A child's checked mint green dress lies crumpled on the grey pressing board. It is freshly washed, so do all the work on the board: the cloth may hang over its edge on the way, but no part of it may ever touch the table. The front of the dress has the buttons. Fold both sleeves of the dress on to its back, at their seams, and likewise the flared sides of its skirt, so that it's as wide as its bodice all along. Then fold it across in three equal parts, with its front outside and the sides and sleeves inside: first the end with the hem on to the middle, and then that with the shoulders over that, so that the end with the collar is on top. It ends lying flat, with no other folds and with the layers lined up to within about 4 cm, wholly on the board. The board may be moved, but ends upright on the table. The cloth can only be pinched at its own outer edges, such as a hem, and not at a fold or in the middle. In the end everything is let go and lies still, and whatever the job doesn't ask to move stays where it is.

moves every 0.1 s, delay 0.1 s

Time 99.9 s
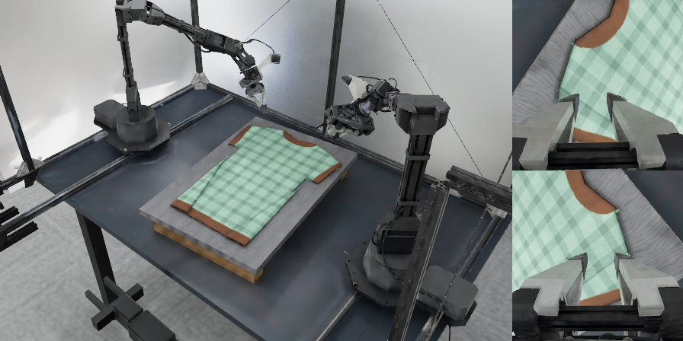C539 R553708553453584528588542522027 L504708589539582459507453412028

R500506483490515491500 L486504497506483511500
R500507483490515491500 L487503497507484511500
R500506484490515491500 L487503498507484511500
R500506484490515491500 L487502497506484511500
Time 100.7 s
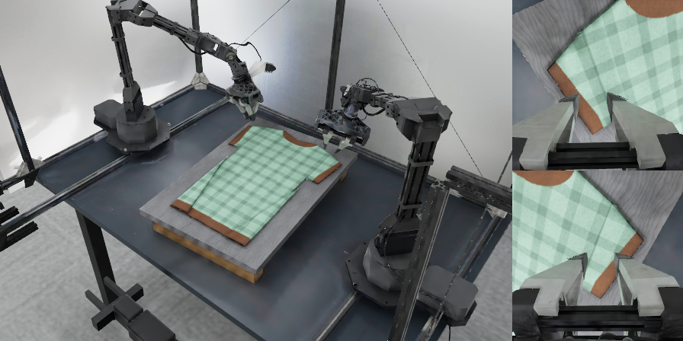C539 R552712542479596516593525472027 L492711584523596483559472424028

R500503487491515491500 L491500497506484511500
R500502488491514491500 L491502497506484511500
R500503490492512492500 L492504498506486510500
R500504493494509493500 L496503499505490507500
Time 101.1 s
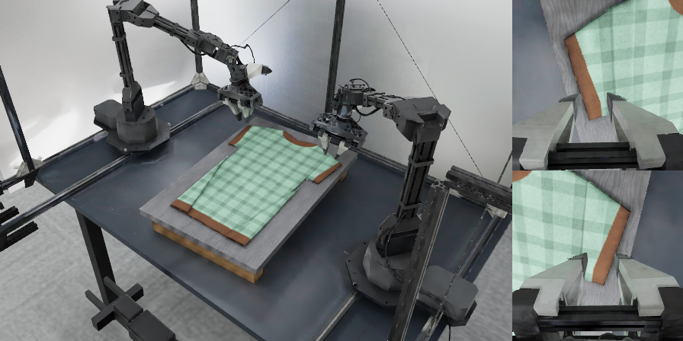C539 R552713537490599507587512452027 L487712582512599492577485438028

R500504495495507494500 L497503500504492506500
R500504496495507495500 L498503500504492505500
R500505495495507495500 L498503500504491505500
R500504496496506495500 L499502500503493504500
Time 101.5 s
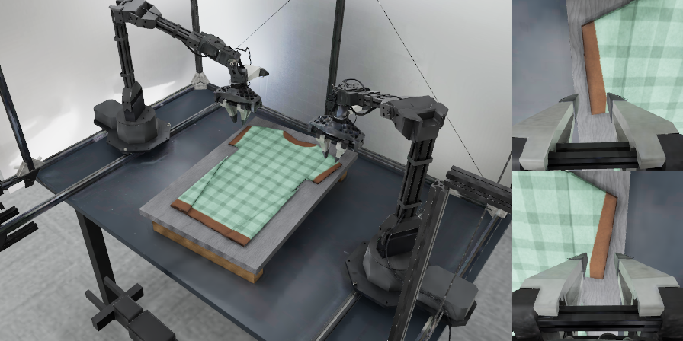C539 R552713534495600501581505442027 L485712581505600495585493447028

R500503497496505495500 L499502500503494504500
R500504497496505496500 L500502500503494504500
R501504500498503497500 L501502501503496503500
R501503501 L503501501
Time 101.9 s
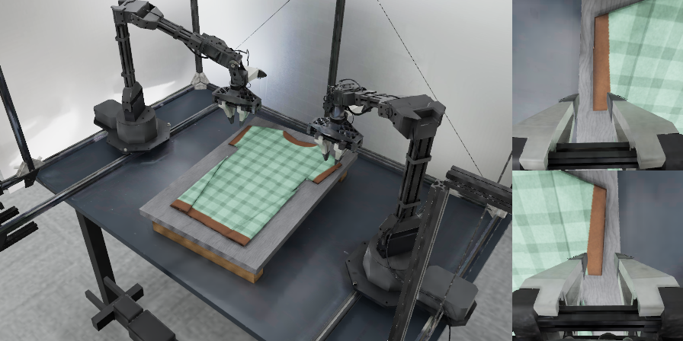C539 R552714532498600497577499437027 L483713580500600497588499453028

R501502503 L504501502
R500502502 L505501503
R501502502 L505501502
R501502502 L504500502
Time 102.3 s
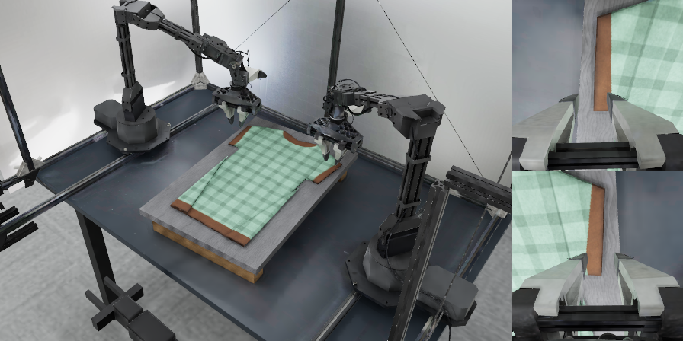C539 R552714532499600497577499437027 L483713580499600498589500454028

R500502502 L502500501
R499501502
hold
hold
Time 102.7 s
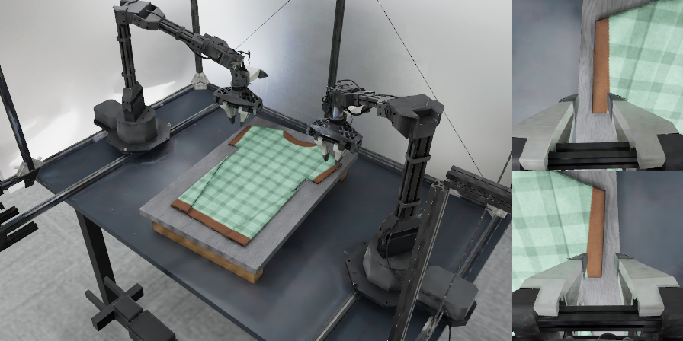C539 R552715532500600497578498437027 L484713581500600499589500454028

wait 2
R498507500500502500500 L503508498500502500500
R496514499500503500500 L505515497500504500500
R497513498 L504513497500503500500
R499515496 L502512498
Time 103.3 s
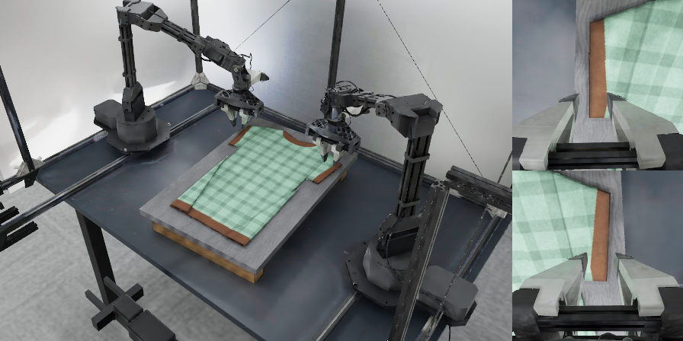C539 R551717534499600498576500435027 L485716580500600499588500452028

R501516496 L500512500
R501516495498501499500 L499514501500502500500
R500514495 L497513501
R501513495 L497512501
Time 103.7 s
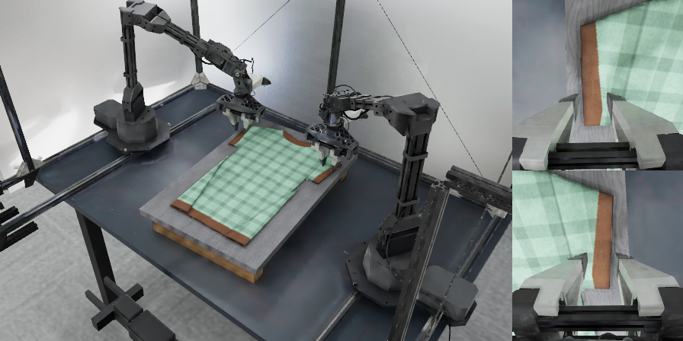C539 R551721534499600498575499434027 L486719579501600499587498451028

R501512495 L496512501
R502512494 L496512501
R502512494 L496512501
R502509495 L496508501
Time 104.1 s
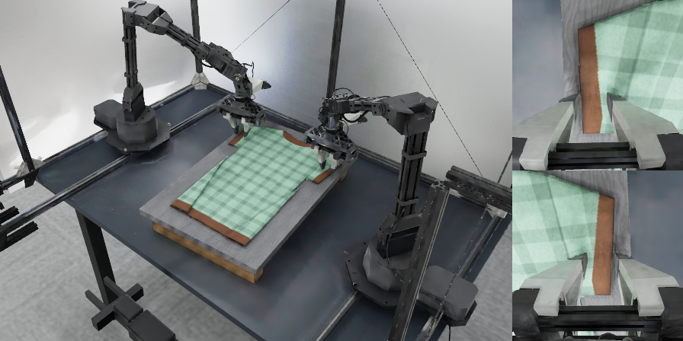C539 R551724534499600498575499434027 L486722579501600498587498451028

R501507495 L496506502
R502506494 L496505502
R502506495 L495505501
R503506495498500499472 L495505502500501502473
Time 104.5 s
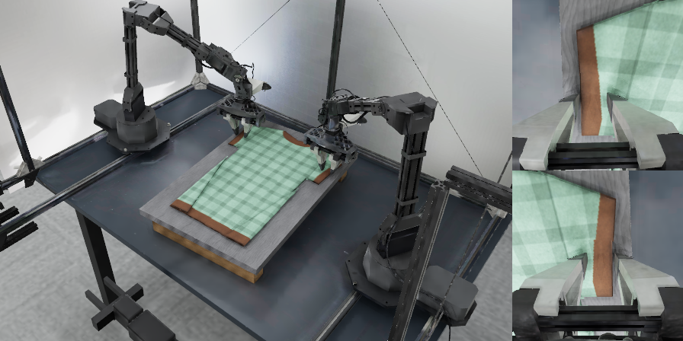C539 R550724534499600498575500434027 L487723579501600498587498450028

R503506495498500499472 L495505501500501502473
R502506495498501499483 L497505501500500501482
R501505495498501500488 L498505500500499501489
R501505495498500500488 L498504500500499501489
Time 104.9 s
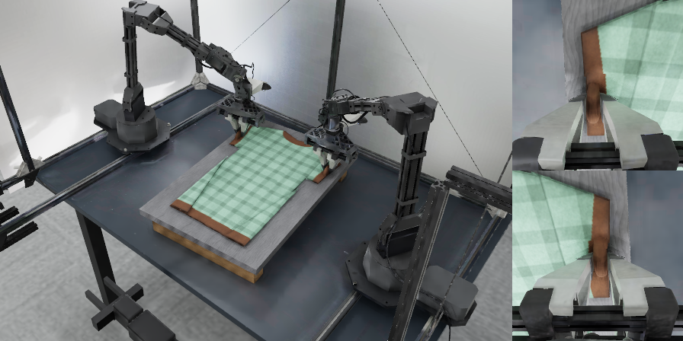C539 R551724534500600499575499434012 L486723580501600499586499449012

R501505495498500500488 L497504500500499501489
R501505496 L497504500
R501504496 L497504500
R501504496 L497504500
R501504496 L497504500
R501504496 L497504500
R501504496 L497504500
R501504496 L497504500
R501504496 L497504500
R501504496 L497504500
R501504496 L497504500
R501504496 L497504500
R501504496 L497504500
R501504496 L497504500
R501504496 L496495500502500503490
R501504496 L496486501505500505490
R501504496 L500474499509501507490
R501504496 L506464496511502508490
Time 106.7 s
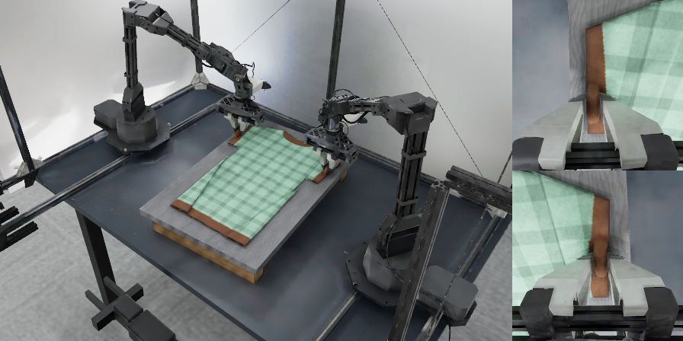C539 R551724534500600498575499434012 L485719580496600504586506450012

R501504496 L512462491511503509490
R501504496 L517463488510504509490
R501504496 L522473485508503508490
R501504496 L526482483507503508490
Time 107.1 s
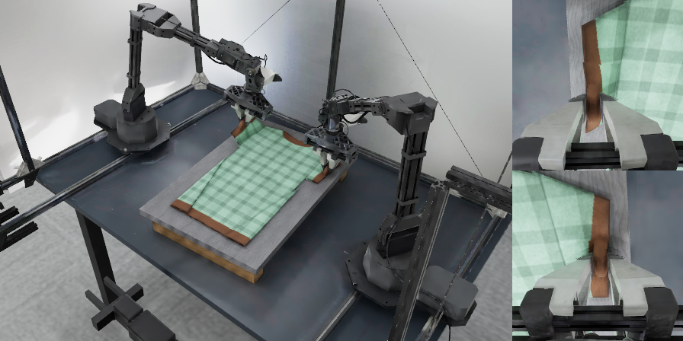C539 R551724534500600498575499434012 L491708575485597517582522448011

R501504496 L528493482506503508490
R501504496 L528500481506504508490
R501504496 L522505485505503507490
R501504496 L516507489504503506490
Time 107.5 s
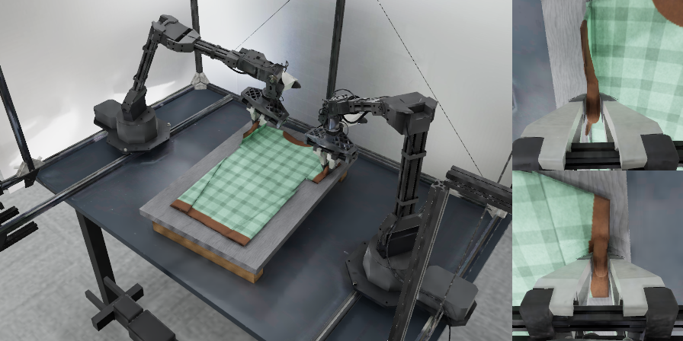C539 R551724534500600498575499434012 L501709568476594525577534447011

R501504496 L509502495502501503490
R501504496 L504497499
R501504496 L502494501
R501504496 L502493501
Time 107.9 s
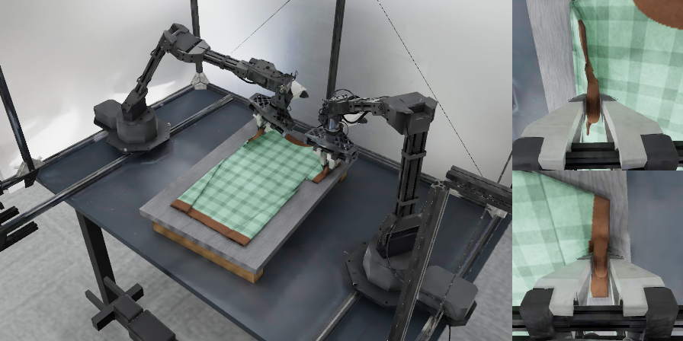C539 R551724534500600498575499434012 L503711567472592527575538446011

R501504496 L501493501500500499518
R501504496 L501493501500500498518
R501504496 L501495501500500499514
R501504496 L500495501
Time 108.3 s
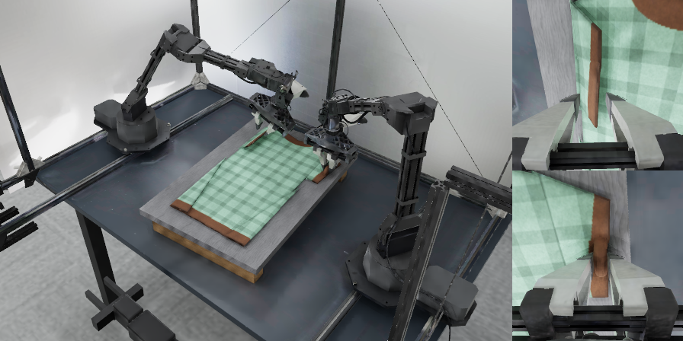C539 R551724534500600498575499434012 L503711567473592527576538447028

R501504496 L501495501
R501504496 L501495501
R501504496 L500496500
R501504496 L502488498498504498500
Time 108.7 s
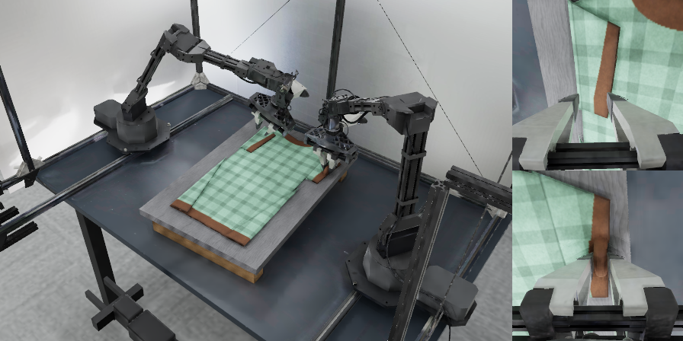C539 R551724534500600498575499434012 L503710567473592527575538447028

R501504496 L504480497498507497500
R501504496 L495477496497511496500
R501504496 L484479494497513495500
R501496495498500496490 L470489493497513496500
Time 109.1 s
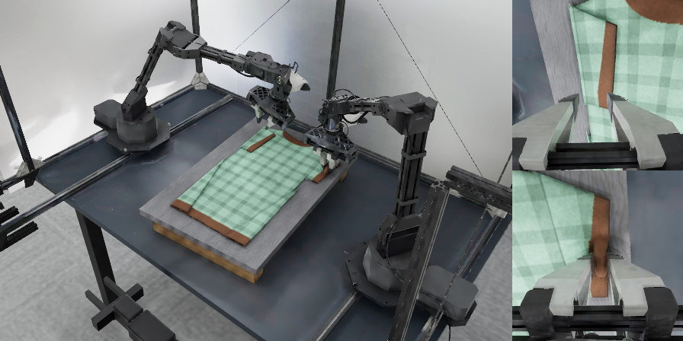C539 R551724534500600498575499434012 L502703567480594526571532437028

R502487495497499492490 L462498495498512497500
R499475498495497485490 L459504497498512498500
R494463504495496482490 L458505498498512498500
R485460511495494481490 L459507498498511498500
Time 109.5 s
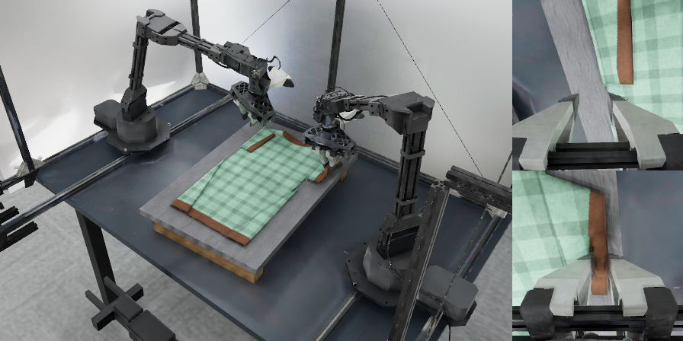C539 R551718533515599492575484436011 L489701565489596525562527426028

R481461514495494482490 L460507498499511498500
R485472511497496488490 L472507499500507499500
R481481514496496490490 L470508499499508500500
R475488520494495489490 L466509499499509500500
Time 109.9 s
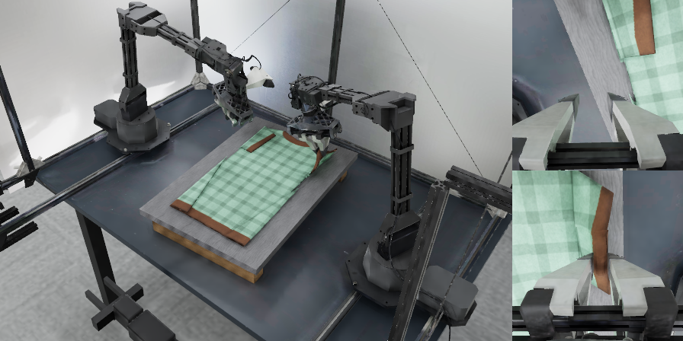C539 R544709537532594487575467443011 L477701565495597524555523420028

R471497522492494488490 L460509496499512499500
R470505520491493488490 L458510492499513498500
R478509515493494491490 L460511488498515498500
R486509511494496493490 L462512485498516498500
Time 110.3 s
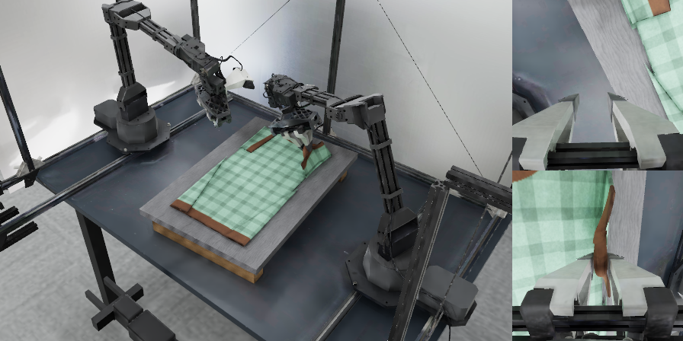C539 R534713543546586479573450454011 L464701563503598520543517411028

R493501507498498497490 L465513480498517497500
R498495504 L468514476498518497500
R499491503 L471515471498519497500
R499491502 L473515470499519497500
